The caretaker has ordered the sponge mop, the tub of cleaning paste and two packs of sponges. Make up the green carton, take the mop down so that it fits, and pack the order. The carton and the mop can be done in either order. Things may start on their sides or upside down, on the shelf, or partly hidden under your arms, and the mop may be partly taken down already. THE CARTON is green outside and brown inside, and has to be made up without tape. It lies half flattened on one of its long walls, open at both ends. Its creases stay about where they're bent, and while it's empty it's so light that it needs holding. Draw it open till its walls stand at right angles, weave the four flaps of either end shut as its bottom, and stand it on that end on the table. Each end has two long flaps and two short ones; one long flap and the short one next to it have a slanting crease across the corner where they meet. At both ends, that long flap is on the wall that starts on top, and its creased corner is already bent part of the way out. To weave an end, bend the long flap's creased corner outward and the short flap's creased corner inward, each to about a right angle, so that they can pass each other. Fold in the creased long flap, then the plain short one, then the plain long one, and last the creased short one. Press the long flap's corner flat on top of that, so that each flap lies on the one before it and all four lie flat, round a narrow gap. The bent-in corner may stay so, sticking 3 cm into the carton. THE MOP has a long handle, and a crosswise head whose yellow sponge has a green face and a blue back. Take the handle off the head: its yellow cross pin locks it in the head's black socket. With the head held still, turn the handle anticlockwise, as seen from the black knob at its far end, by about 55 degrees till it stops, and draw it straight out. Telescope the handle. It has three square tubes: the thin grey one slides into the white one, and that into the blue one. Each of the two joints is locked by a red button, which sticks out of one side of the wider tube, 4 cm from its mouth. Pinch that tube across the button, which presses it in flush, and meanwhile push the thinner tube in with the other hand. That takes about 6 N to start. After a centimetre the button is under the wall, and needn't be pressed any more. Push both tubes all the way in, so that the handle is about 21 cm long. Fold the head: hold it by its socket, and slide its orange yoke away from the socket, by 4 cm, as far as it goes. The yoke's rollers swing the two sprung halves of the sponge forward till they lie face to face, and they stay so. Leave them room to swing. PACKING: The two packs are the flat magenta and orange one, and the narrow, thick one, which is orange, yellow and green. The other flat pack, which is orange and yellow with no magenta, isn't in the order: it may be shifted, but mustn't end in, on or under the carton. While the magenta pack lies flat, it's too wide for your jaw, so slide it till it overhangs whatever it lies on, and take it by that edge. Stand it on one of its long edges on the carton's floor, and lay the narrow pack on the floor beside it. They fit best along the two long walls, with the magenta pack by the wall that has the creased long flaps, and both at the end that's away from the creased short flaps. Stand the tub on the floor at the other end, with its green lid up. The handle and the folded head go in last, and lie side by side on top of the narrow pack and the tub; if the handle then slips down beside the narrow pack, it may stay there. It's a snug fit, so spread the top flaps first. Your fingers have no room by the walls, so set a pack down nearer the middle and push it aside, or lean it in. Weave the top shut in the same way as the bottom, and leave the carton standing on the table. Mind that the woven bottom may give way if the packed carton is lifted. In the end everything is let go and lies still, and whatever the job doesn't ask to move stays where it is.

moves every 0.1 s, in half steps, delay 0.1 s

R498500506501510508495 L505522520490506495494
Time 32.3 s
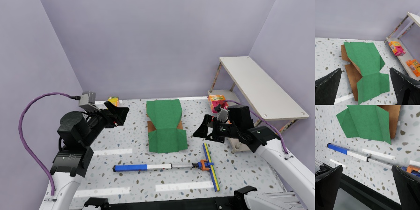C547 R549651341442562552578560515087 L460612350535505594584453471087

R497502514505520514495 L509544541481512491494
R495500518507524518500 L515556549477518489495
R492488526513530523494 L516560557473522484493
R490476533518532527494 L521550555477524483494
R488474535518530525500 L523526546485524481500
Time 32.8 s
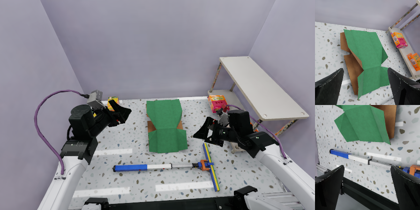C547 R549655341445559559575566505077 L461627359541522588579444477075

R488474537518532527495 L525516550489524481494
R488470539518534527495 L523510556489526479494
R490472537518532527500 L521498555493524482495
R492472538518534527494 L520498559493524480493
R492468540518536529494 L522502560491526479494
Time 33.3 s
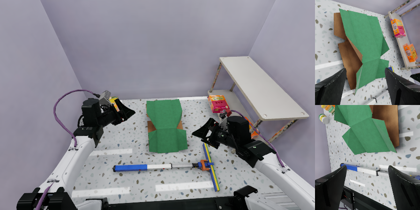C547 R548656344449550570567574495071 L464642369553534578571432481067

R492470538518534527500 L521496555493524480500
R494468538518536529494 L518504559489524479493
R496466538520538529495 L518510559487524479494
R496466536520536527500 L516506557489524479495
R498464536520536529494 L517516555485524479494
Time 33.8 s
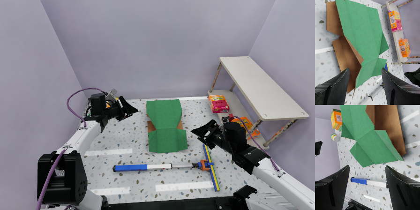C547 R546657348458542581556582487062 L468651381565538566561423484058

R500464538520538531495 L517524553481526479494
R502464536520536529500 L517518549481524481500
R500468536520538529494 L517526549479526479493
R500468536520540529495 L515532545475526478493
R502470534518538529500 L515526541477526479495
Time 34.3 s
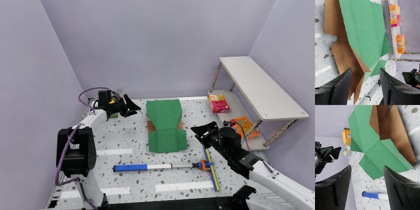C547 R545657351468533589544588483054 L471661391574540554553416489048

R504468534518540531494 L513532543473526478494
R508466533518540531494 L514530537475526478494
R506468530518536529500 L514524535477524479500
R507470522517528523500 L509512517483520483500
R509470521515528523495 L510506507485518483495
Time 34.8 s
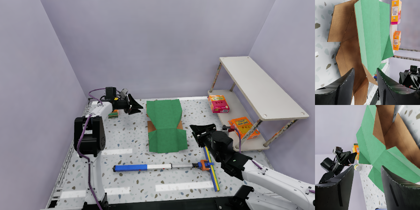C547 R545657356482525595528594481046 L474673403583541538544410500040

R507470518515526523495 L508498504489518483495
R503476516513524521500 L509494511493518484500
R503480514511522519500 L507498508493516486500
R505480512511520517500 L508500500491516487500
R505480510511518515500 L506494498493514488500
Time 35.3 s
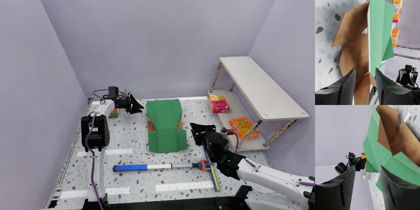C547 R544656358491520598518597482042 L475677406586540531541409505035

R505482508509514513500 L506486496495514488500
R503484510511520517494 L507482490497512488500
R501486514511526521495 L507480488499510488500
R499488516511530523500 L505478488501508490500
R503484514511524521500 L505478490503508490500
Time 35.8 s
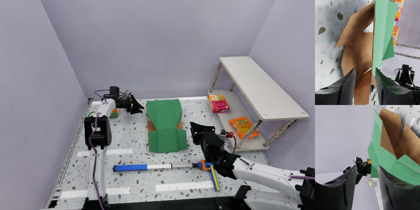C547 R544658359500518598511598482036 L475679407587540528540409507035

R507470510513518517500 L505478490503508490500
R507462508513512515500 L505478490503508490500
R504466504511508511500 L504480492503508490500
R500472504507506508500 L502482496504506494500
R500476502508506506500 L500488500504504496500
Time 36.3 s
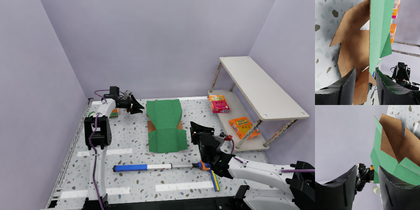C547 R545657361505515599506599484036 L476677406589537526537407505035

R498478502506504506500
R498482502504502504500 L498506500
R498486504 L498508500
R496488504 L498506502
R496490502 L498504502
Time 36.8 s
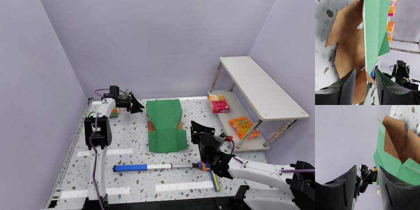C547 R545654361507513599503599487036 L476675406590535524536407503035

R498496502 L498504502
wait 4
L518510507
L535516510
L547520515
L541522511
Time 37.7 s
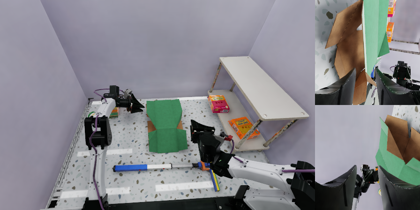C547 R545654361507513599503599487036 L476675407590535525535406502035

L544526509
L538526508494498504500
L533526510496496504500
L529524512496496504500
L529520512498496504500
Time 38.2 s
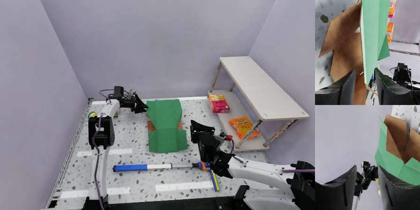C547 R545654361507513599503599487036 L482678408591534524535406503035

L529516510
L529516510
L527516510
L521514509500496504464
L518514507498496504464
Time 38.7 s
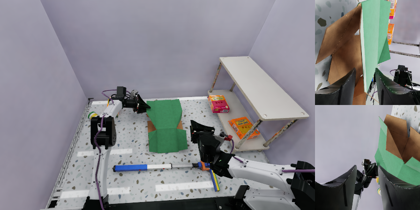C547 R545654361506513599503599487036 L486679409591534524535406503022

L514512507498496504477
L512512505
L512512505
L512512505
L510512505
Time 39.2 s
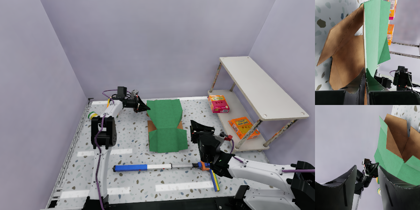C547 R545654361506513599503599487036 L487679409591535525535406504002

L508512502
L504510500
L500508500
L500506498
hold
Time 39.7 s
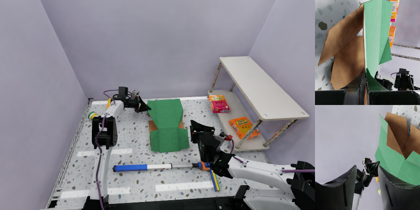C547 R545654361506513599503599487036 L488680410590536525536407504002

hold
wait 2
L498502494500496500498
L499502492500490500498
L497496488500484500498
L497464492506478498498
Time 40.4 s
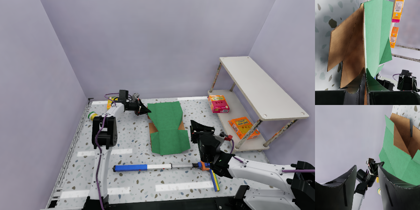C547 R545654361506513599503599487036 L487690407589538525536408513002

L496428502518474497498
L498414508524472498498
L497414512526468496498
L495414514526464496498
L493416514526460494498
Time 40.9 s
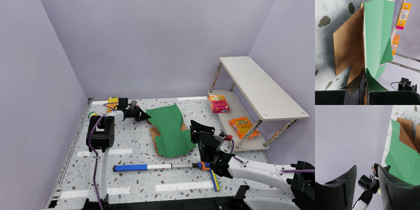C547 R545654361506513599503599487036 L487692401583540538534409522002

L489414513528456494498
L489414511530452494498
L488414507530448494498
L486414505530444494498
L484414503533442492498
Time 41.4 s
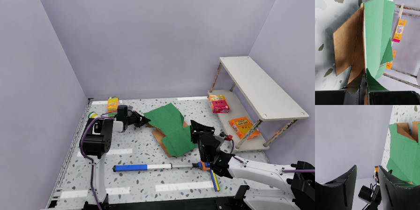C547 R545654361506513599503599487036 L486692394571540558529409529003

L484414503533440492498
L484414503533438492498
L486414503533438492498
L486414503533438492498
L486414505535438490498
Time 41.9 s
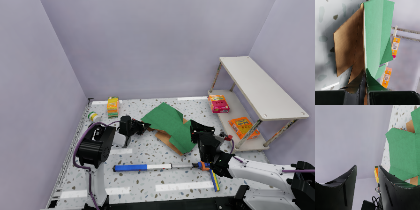C547 R545654361506513599503599487036 L486692386548538579520408533003

L484414505535438490498
L484416505533440490498
L484416505533442490498
L486416503531444490498
L486418503531444490498
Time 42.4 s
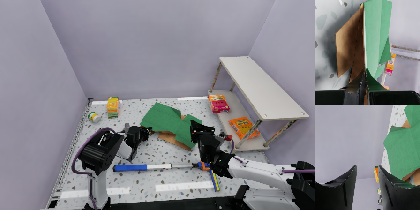C547 R545654361506513599503599487036 L488692380524534591514406531003

L486418501531444488498
L486418501531442488498
L484420501531442490498
L482426501531440490498
L482430501529442490498
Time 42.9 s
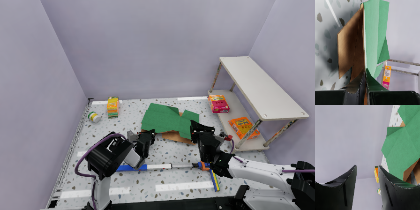C547 R545654361506513599503599487036 L491690375501528596508404528003

L484436503527446488498
L485440509525450488498
L487446511523454487498
L491452511521458489498
L494458508517462491498
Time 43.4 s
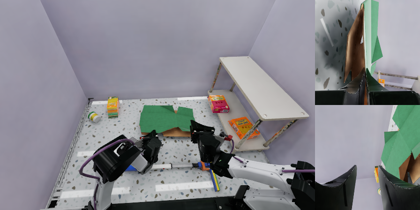C547 R545654361506513599503599487036 L491687372482520596503402521003

L496462506515464491498
L494464508513470491498
L491464511512476493498
L489468513510482493498
L491468515510486495498
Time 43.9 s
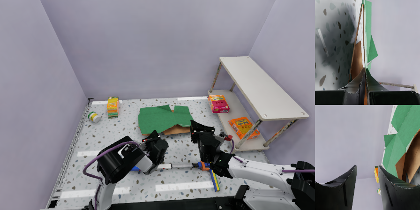C547 R545654361506513599503599487036 L492686370470517594500402518003

L495468516510488493498
L497468516508490493498
L499472514508492495498
L500480508506496496498
L500486504
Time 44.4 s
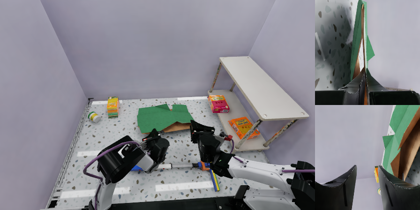C547 R545654361506513599503599487036 L491683371466515593498401515003

L500490502
L502490502
L502492502
L502492502
L502494502
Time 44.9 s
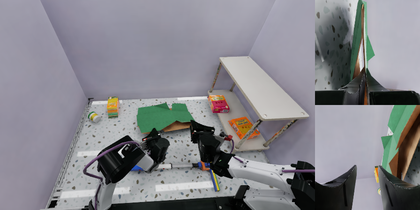C547 R545654361506513599503599487036 L491682372465514593496401514003

L502496500
hold
hold
hold
hold
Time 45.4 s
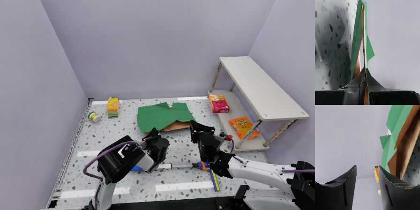C547 R545654361506513599503599487036 L491682372466514593496401513003

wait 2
R500528508490494501500
R501558518480488501500
R499576522474484500500
R497600524464480500491
R489606519462476500491
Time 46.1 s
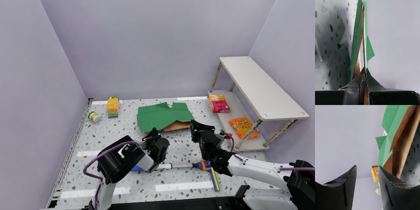C547 R546660364503521598504598479034 L491682372466514593496401513003

R487600515462474502494
R485572509472480504500
R484556507478482507500
R484546507482484507500
R489546509482488505500
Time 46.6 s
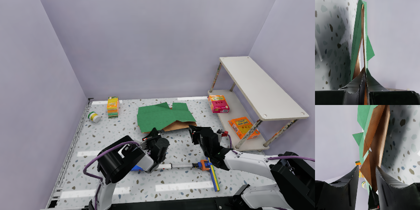C547 R546673367494536593508593465028 L491682372466514593496401513003

R492542507482490505500
R492534505486490505500
R492530505486492505500
R496532504488494503500
R496532504488494501500
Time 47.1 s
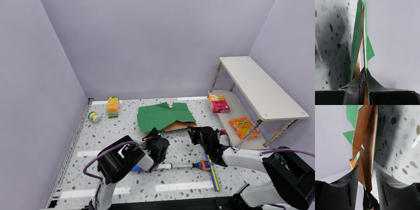C547 R545679368488543589509590457028 L492682372466514593496401513003

R496530504488494501500
R498526504490496501500
R498518504492496501500
R498516500494498502500
R500514500
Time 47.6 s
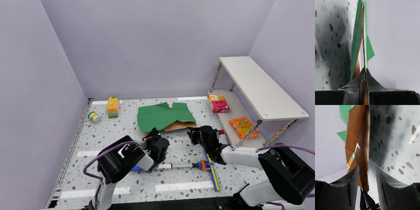C547 R545681369486546588509589455028 L492682372466514593496401513003

R500512500
R500512500
R500512500
R500512500
R502508500
hold
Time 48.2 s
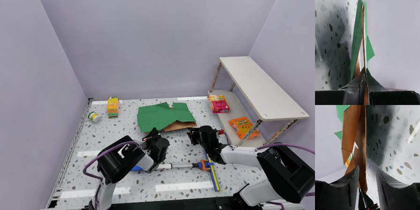C547 R545683369486548587509588453028 L492682372466514593496401513003

hold
hold
hold
hold
hold
hold
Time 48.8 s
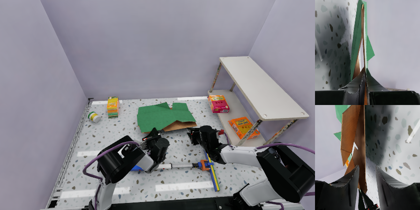C547 R545683369486548586509588452028 L491682372466514593496401514003

hold
R497508520
R494514534
R493518546
R494508534
R492498530506496502500
R492490528508496502500
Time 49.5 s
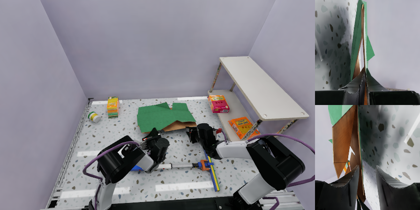C547 R545687374487551585509586449028 L491682372466514593497401514003

R492494530508496502500
R492498528508496500500
R493498524506496500500
R493496522508496500500
R493494524508496500500
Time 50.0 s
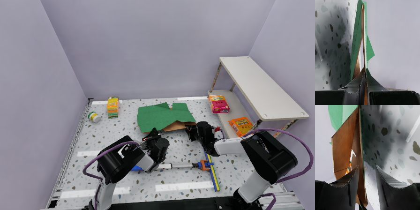C547 R544689378486551585507586449028 L491682372466514593497401514003

R495494520508496499500
R495494516506498498472
R495490510506498498472
R496490508506498498482
R500494504
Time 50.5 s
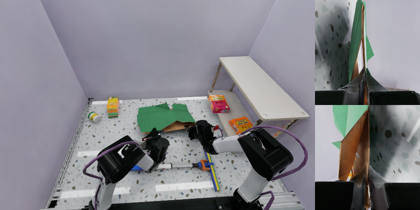C547 R543689380485550585507586450002 L491682372466514593497401514003

R500492504
R500494504
R498494504
R498494504
R500494504
R500494504
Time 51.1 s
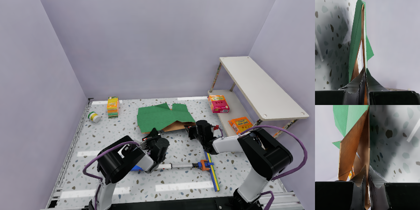C547 R543689381485550585508587451003 L491682372466514593497401514003

R500496502
hold
hold
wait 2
R496504502502500500498 L501484508502500500498
R488510505 L503466514504500500498
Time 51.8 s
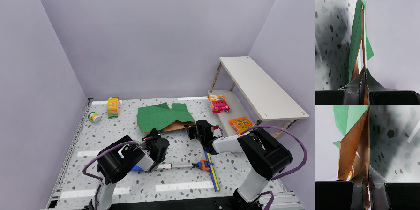C547 R543688381485549586508587452003 L491682372465514593496401513003

R482516507504502500498 L509452521506502500498
R480522507 L516440525508502500498
R480528505502504498498 L530436526512504501498
R482528505500506498498 L540434527512504501498
R482526505502506500498 L547440525512504501498
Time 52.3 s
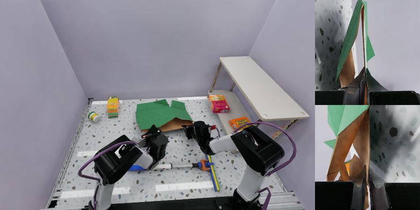C547 R539691382483546587508589455003 L491677374464511593497401511003

R480524505502506500498 L553444521512504501498
R480522505 L559452516512504501498
R478524505 L565460512512502501498
R480524503500504500498 L565474510512502501498
R480528499 L564488510512502501498
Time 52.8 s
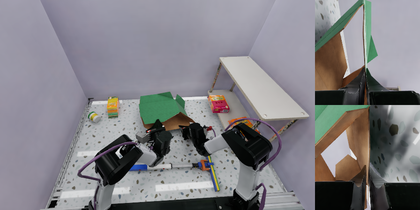C547 R535694384484542589507591458003 L499667377466505594499400505003

R484526497 L554498509510502501498
R484522497 L546502507508500500498
R486516497 L540502506506500500498
R486516495 L538502504
R488516495498504500498 L538506504
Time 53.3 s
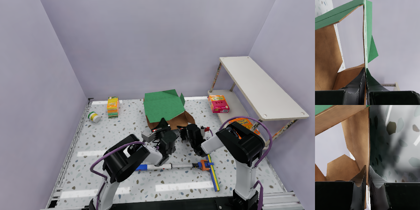C547 R533696385485542590507591459003 L505666379466501594499400501003

R488518495 L538510504504500500498
R490518495 L538510504
R494516496 L530510502
R496512496 L524510501
R496510496 L520508501
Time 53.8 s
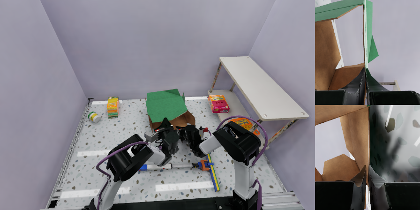C547 R531697385485541590507591460003 L508667379466500594499400500003

R496510494 L518508501
R498512494 L518510501
R500512494 L518510501
R502512496 L514510503
R500508496 L506506502
